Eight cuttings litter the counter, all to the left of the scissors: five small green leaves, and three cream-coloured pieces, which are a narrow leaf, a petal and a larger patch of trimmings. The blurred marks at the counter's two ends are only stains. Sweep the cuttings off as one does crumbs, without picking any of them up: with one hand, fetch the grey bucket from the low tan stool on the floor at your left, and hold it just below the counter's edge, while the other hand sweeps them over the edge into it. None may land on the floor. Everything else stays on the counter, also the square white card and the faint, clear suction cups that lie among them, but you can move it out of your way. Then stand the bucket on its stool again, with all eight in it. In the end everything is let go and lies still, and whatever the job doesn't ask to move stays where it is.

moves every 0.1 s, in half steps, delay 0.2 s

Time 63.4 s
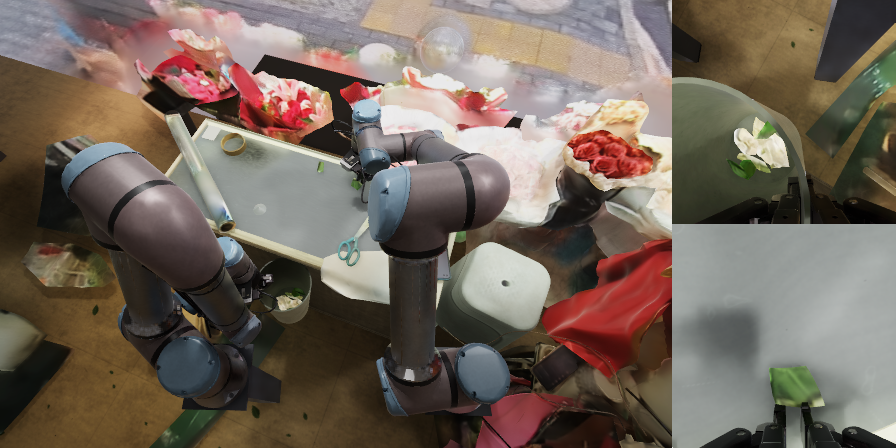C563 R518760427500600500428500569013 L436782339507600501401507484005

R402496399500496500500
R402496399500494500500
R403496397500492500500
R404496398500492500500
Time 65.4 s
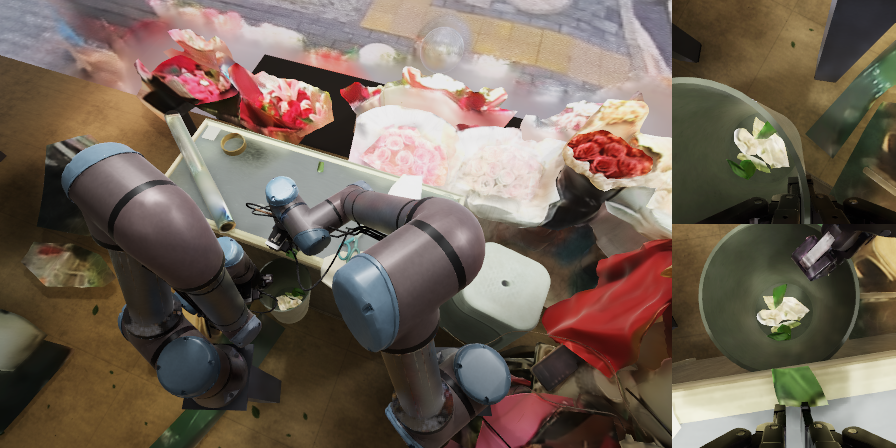C563 R466760365500600500413500549013 L436782339507600501401507484005

R479496460
R486496476
R494496487
R497496494
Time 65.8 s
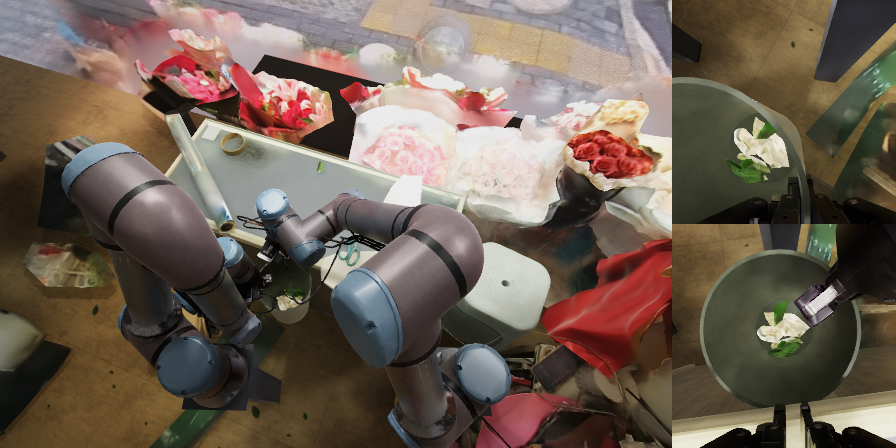C563 R462760358500600500412500548013 L436782339507600501401507484005

R498496496
R499498497
hold
hold
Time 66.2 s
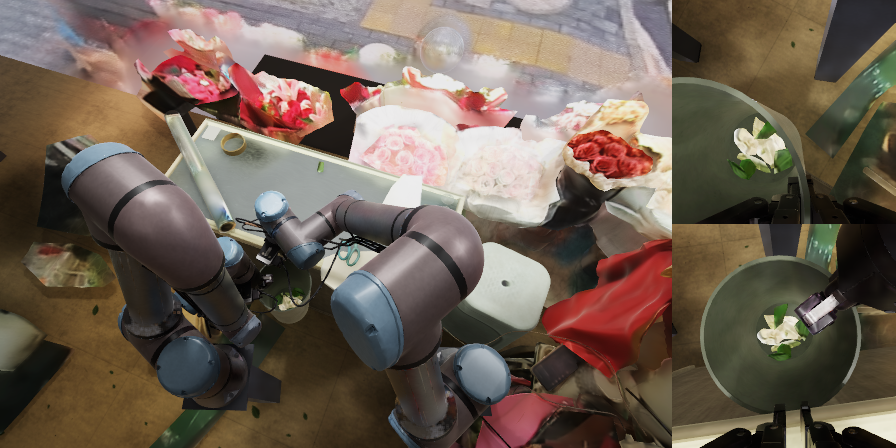C563 R461760357500600500412500547013 L436782339507600501401507484005

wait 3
R501488503
R500478504500498500500
R504458525498488499500
R505440547500480500500
R512448590500462500500
R517462626500446500500
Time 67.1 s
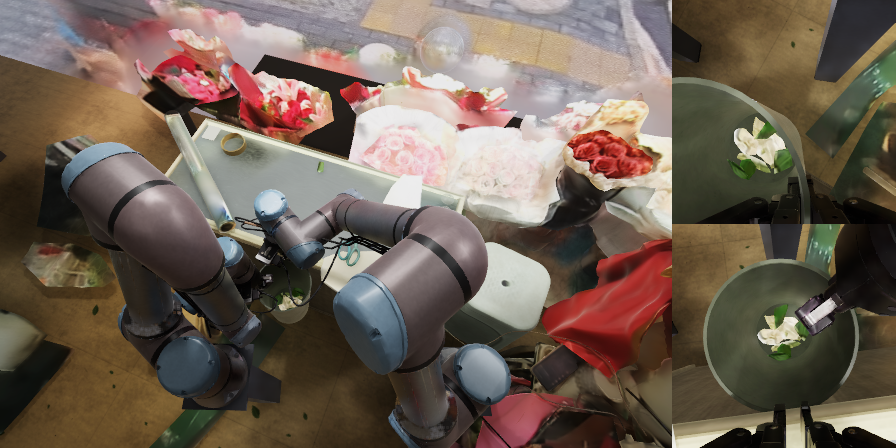C563 R461757357500600500411500546013 L436782339507600501401507484005

R522476661500430500500
R526492685498420499500
R528498697498414499500
R530502705498410499500
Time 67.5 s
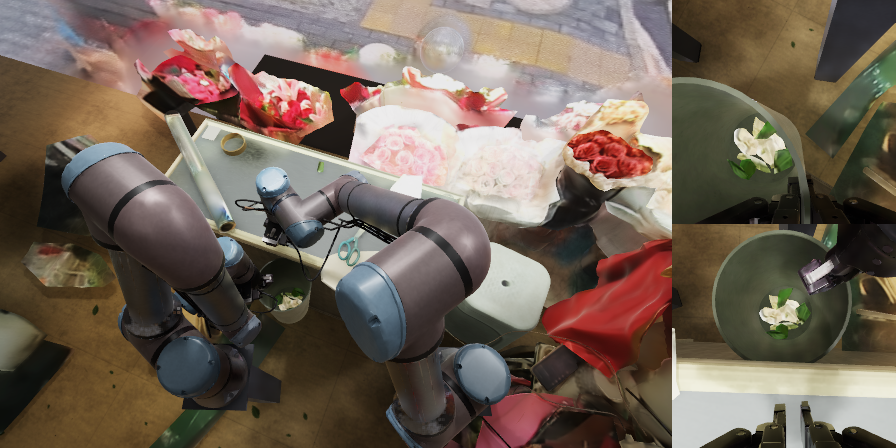C563 R463751371500600500404500527013 L436782339507600501401507484005

R531504708500408500500
R531504708500406500500
R531504708500406500500
R532504706500406500500
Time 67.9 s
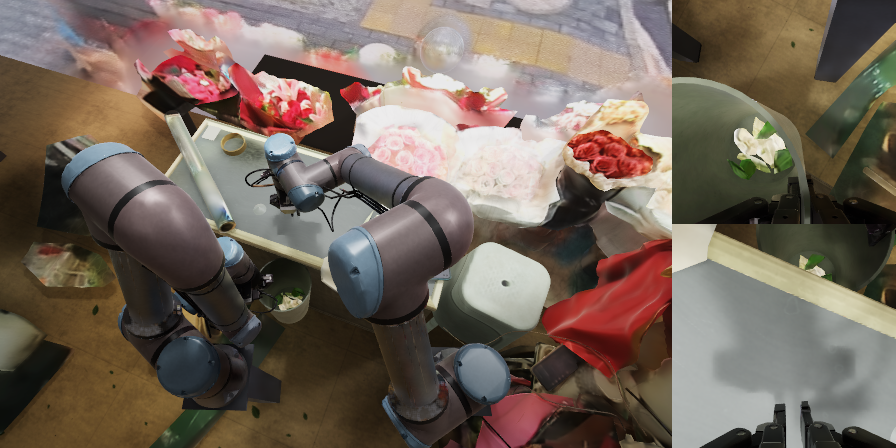C563 R466751395500600500400500490013 L436782339507600501401507484005

R533504705500408500500
R534504703498408499500
R532506690498414499500
R531508678498418499500
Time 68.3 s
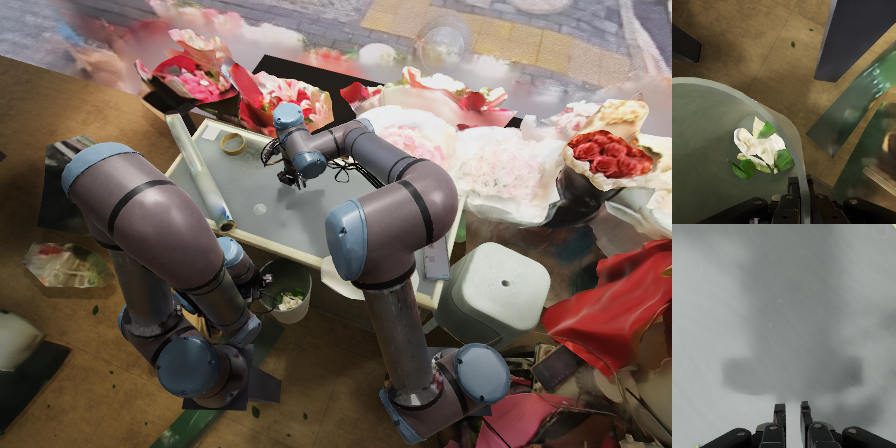C563 R469751420500600500412500453013 L436782339507600501401507484005

R526528645500434500500
R521546614500448500500
R516554576500464500500
R511554548500478500500
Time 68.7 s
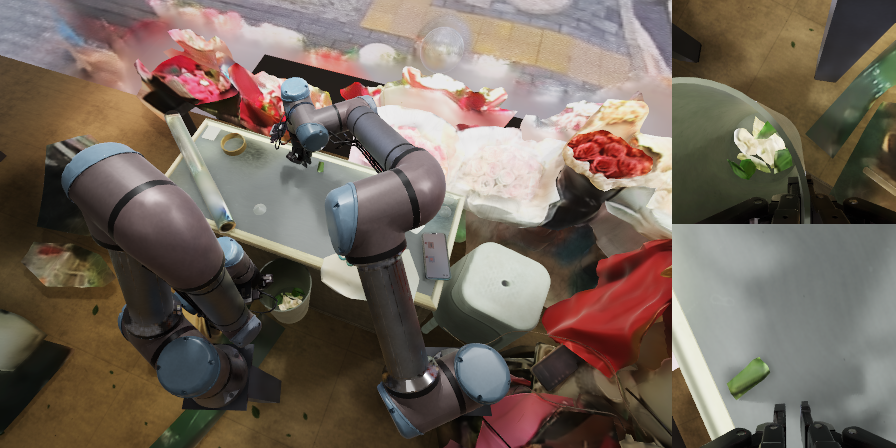C563 R473752443500600500435500424013 L436782339507600501401507484005

R508542526498488499500
R504530514498494499500
R503518506
R502512504
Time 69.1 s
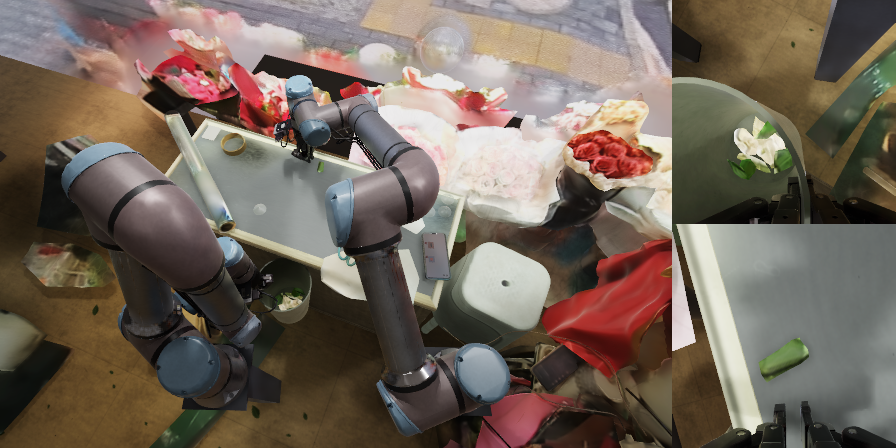C563 R474757449500600500441500419013 L436782339507600501401507484005

R503508502
R502508501
R502506501
R502504501
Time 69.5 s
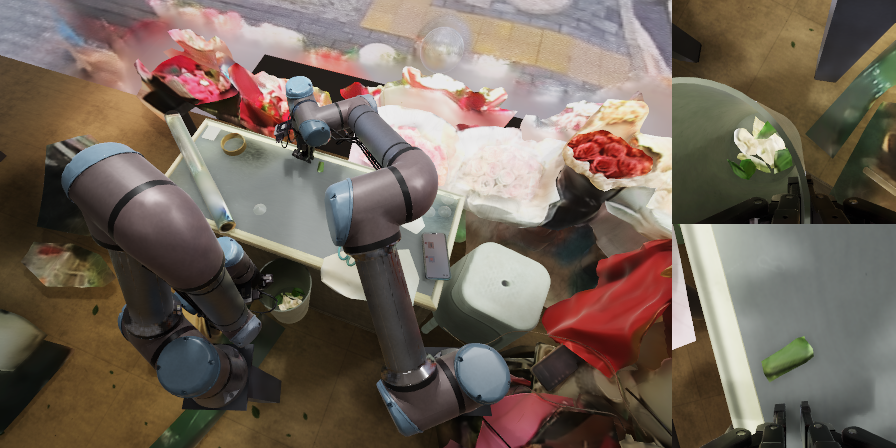C563 R474758449500600500442500418013 L436782339507600501401507484005

hold
hold
hold
hold
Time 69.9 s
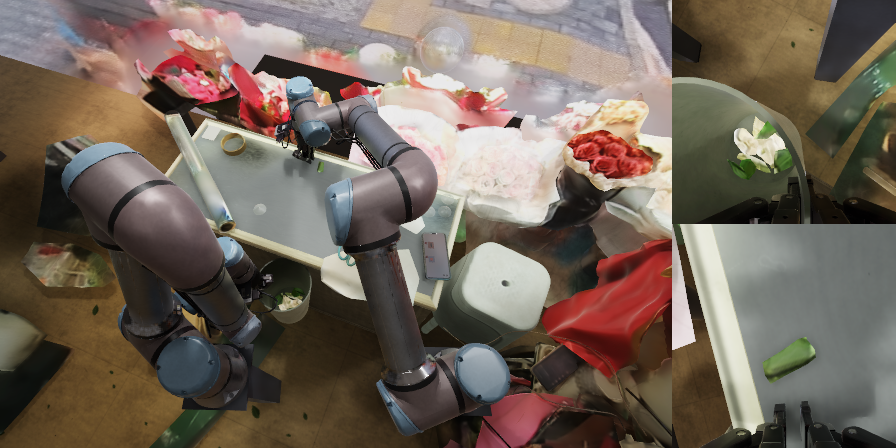C563 R474759449500600499442500418013 L436782339507600501401507484005

R508500498502502501500
R518500497502504501500
R529500494502510501500
R536494493502514501500
R537494492500524500500
R537494489500530500500
R535494488500538500500
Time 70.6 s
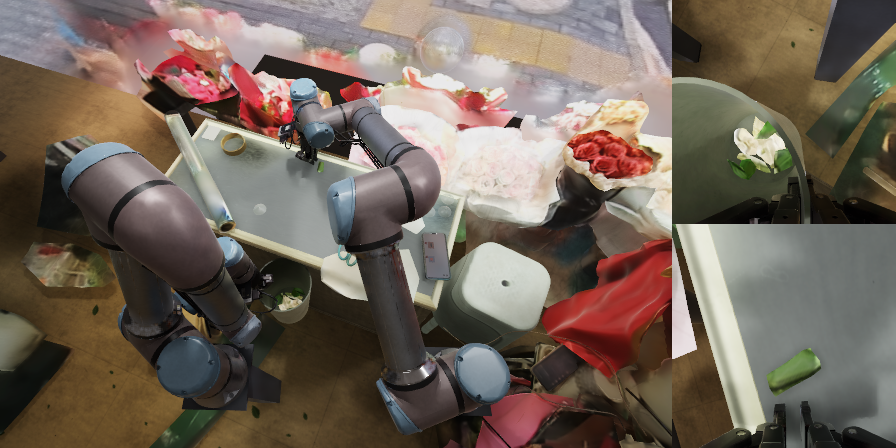C563 R478760449500600500439500421013 L436782339507600501401507484005

R534494485500544500500
R535494483502550501500
R534494481502554501500
R536494477502560501500
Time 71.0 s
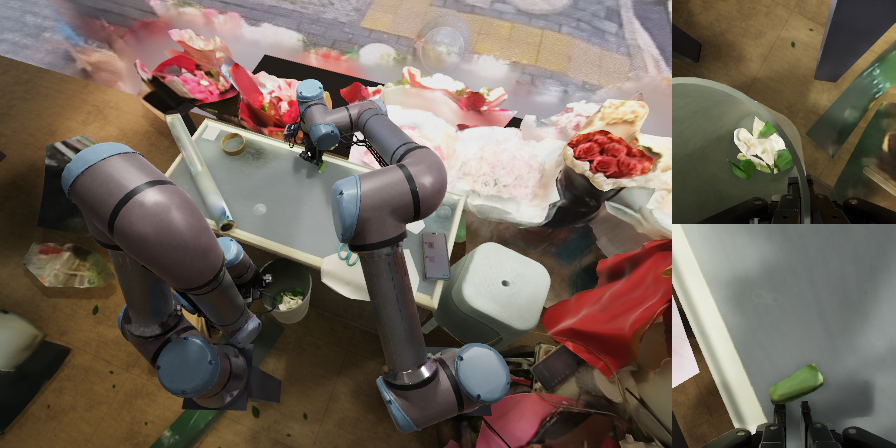C563 R482760447500600499429500430013 L436782339507600501401507484005

R536494475502564501500
R537494468500570500500
R536494463500574500500
R535494456500578500500
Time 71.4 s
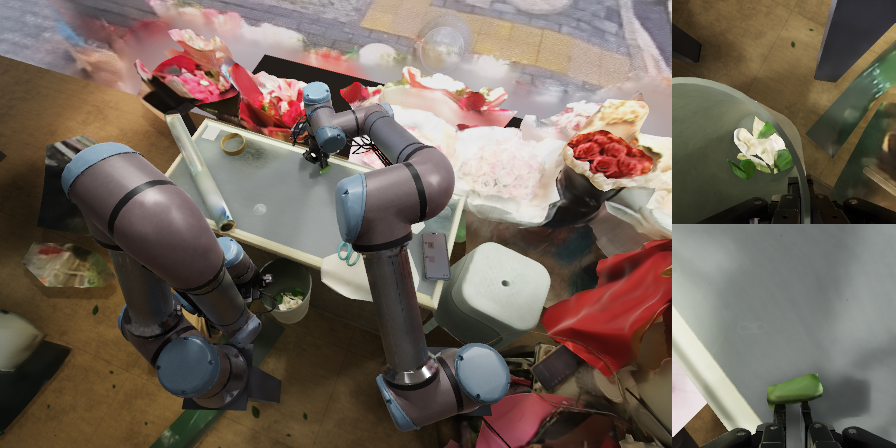C563 R486760445500600499414500449013 L436782339507600501401507484005

R535494448500580500500
R530494441502580501500
R525494434502578501500
R518496422502576501500
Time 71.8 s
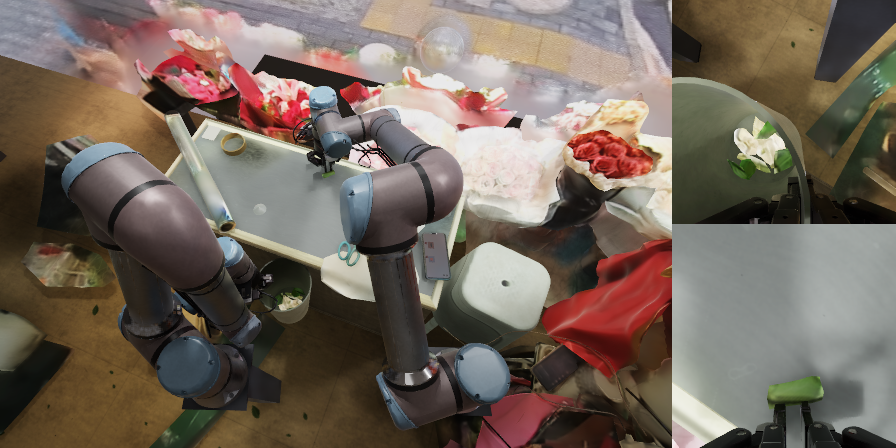C563 R491760440500600499402500479013 L436782339507600501401507484005

R511496414500572500500
R502496406500566500500
R492496398500560500500
R481496389500554500500
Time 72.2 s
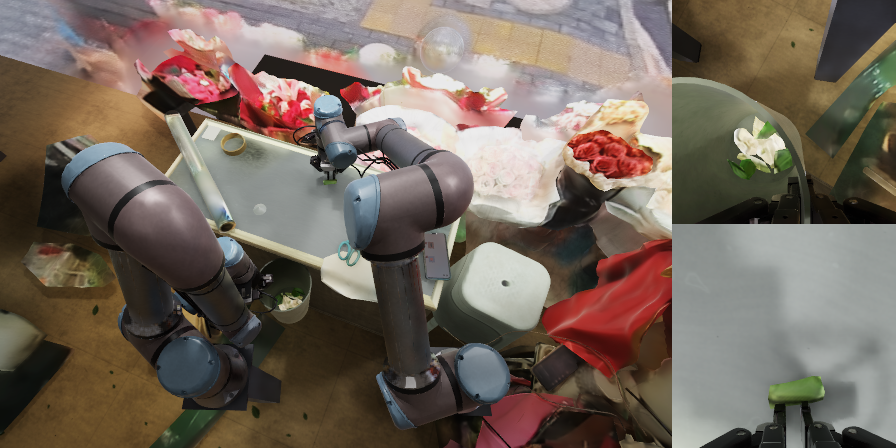C563 R493760431500600499401500511013 L436782339507600501401507484005

R473496384502548501500
R463496381502540501500
R458496378502534501500
R449494377500528500500
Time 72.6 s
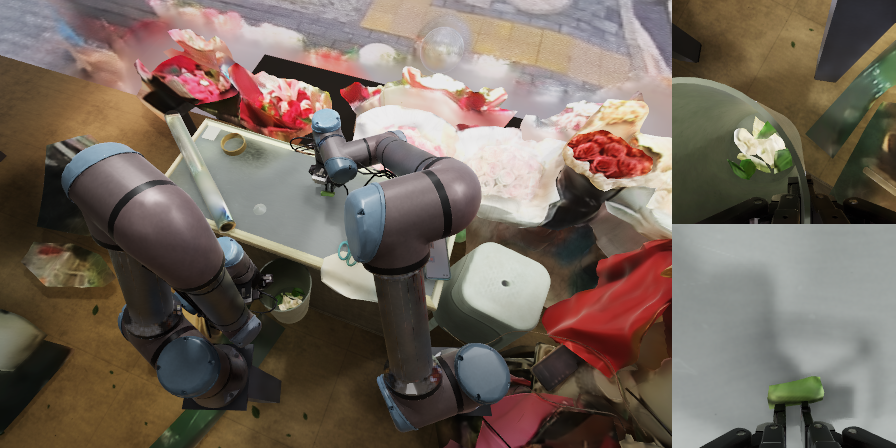C563 R491760416500600499407500536013 L436782339507600501401507484005

R445494375500522500500
R440496377500518500500
R438496376500514500500
R435496377502508501500
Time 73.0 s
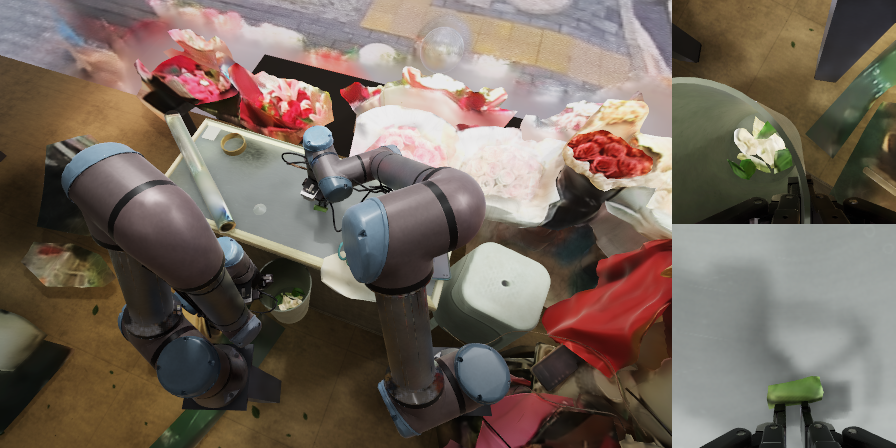C563 R486760403500600499411500545013 L436782339507600501401507484005

R433496377
R432496379
R430496378502498501500
R431496381500492500500
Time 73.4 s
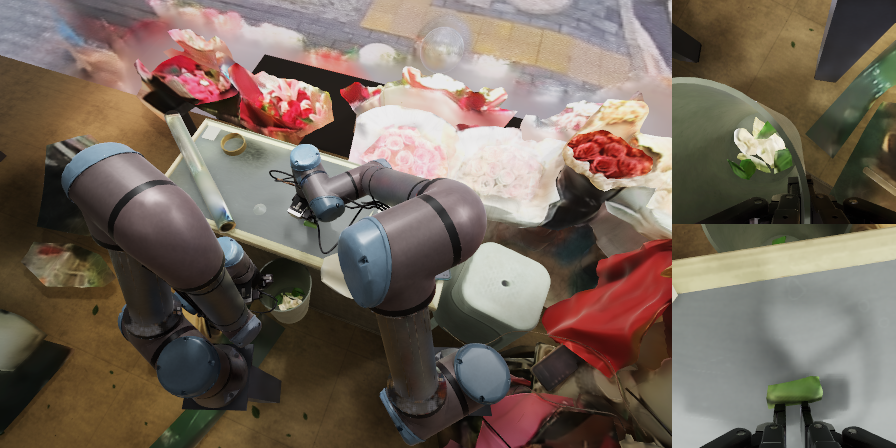C563 R479760389500600499413500549013 L436782339507600501401507484005

R431496383500488500500
R439496390500484500500
R444496398500484500500
R452496405500488500500
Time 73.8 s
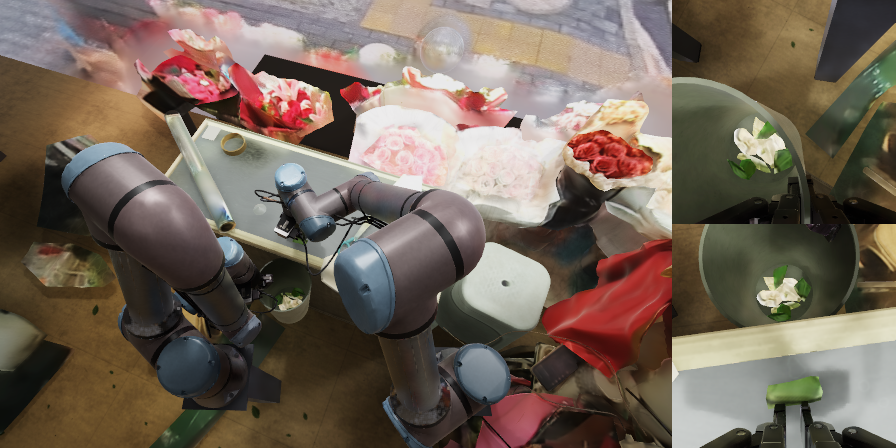C563 R470760375500600500412500547013 L436782339507600501401507484005

R455496411502492501500
R465496426
R471496439
R482496459
